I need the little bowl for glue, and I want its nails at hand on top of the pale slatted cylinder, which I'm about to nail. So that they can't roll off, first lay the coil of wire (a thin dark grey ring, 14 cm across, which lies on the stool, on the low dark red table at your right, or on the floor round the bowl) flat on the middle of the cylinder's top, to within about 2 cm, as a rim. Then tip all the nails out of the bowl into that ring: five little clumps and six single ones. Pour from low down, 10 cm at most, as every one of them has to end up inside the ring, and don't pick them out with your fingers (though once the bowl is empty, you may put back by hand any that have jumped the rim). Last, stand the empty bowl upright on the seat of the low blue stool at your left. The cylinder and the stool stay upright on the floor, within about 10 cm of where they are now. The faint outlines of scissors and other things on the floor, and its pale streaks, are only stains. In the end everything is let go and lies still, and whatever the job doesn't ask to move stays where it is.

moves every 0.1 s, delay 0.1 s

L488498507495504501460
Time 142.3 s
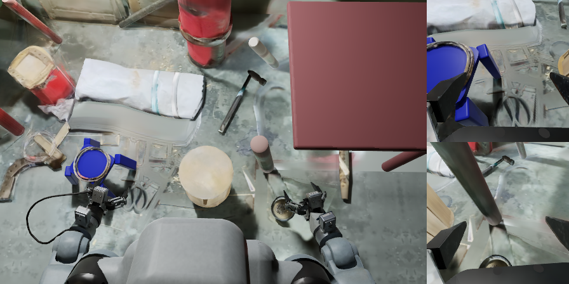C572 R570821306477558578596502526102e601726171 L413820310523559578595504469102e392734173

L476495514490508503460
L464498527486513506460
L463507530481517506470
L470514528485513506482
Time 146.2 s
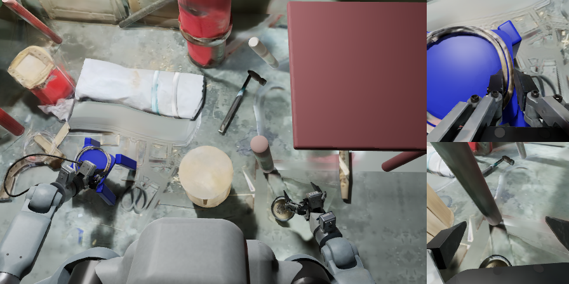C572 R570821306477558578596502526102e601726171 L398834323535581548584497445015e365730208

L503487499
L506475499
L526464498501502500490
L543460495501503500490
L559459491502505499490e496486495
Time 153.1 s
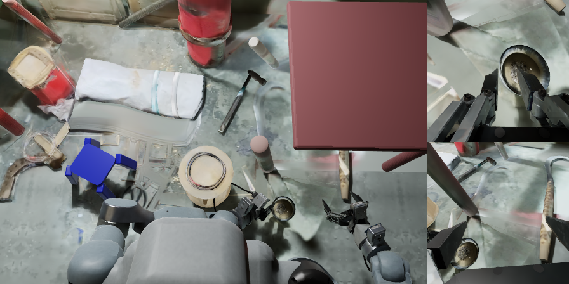C572 R601812296477558578596502526102e604712167 L558859294565568535565475429025e425772270

L502499501
L502499501
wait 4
L502510503
L505520506
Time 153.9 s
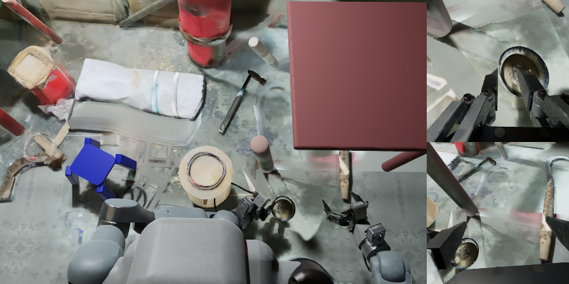C572 R601812296477558578596502526102e604712167 L559859294565567535565474429025e427772270

L504524507
L503523506
L503519504
L503516503e510505490
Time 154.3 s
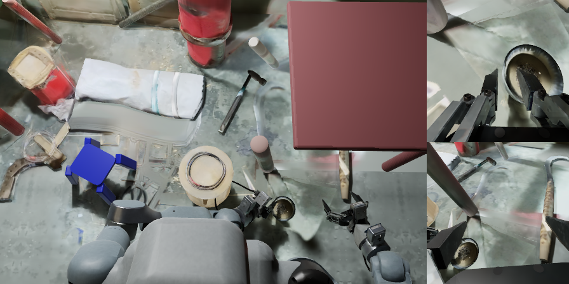C572 R601812296477558578596502526102e604712167 L561867297565567535565474429025e432773269

L501510501e505504492
L498505500
hold
hold
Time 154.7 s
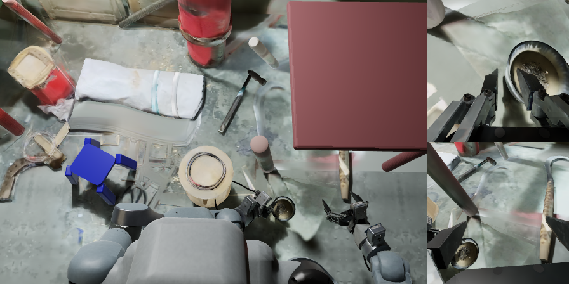C572 R601812296477558578596502526102e604712167 L562870297565567535565474429025e434774267

hold
L500500500500500501476
L500500500500500501476
L501499500500500500486
hold
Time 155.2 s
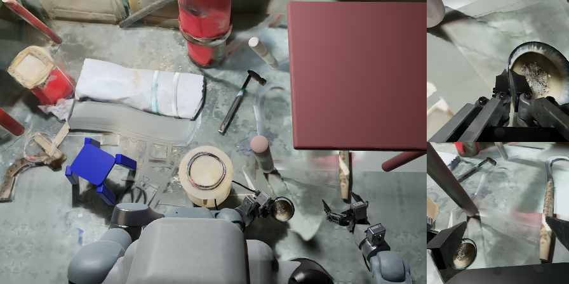C572 R601812296477558578596502526102e604712167 L562870297564568535565475429004e434774267

hold
hold
L500490500
L500480500
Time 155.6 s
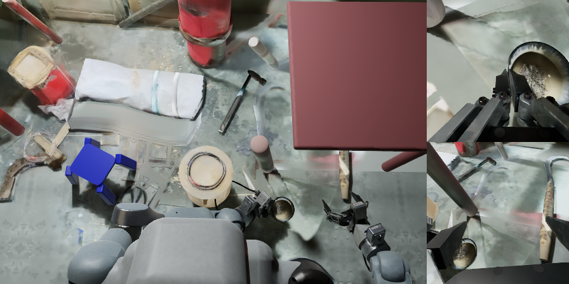C572 R601812296477558578596502526102e604712167 L562870297564568535566475429004e433774267

L500463500
L500451500500501499498
L496441501500502498498
L492434501500503498498e467493501
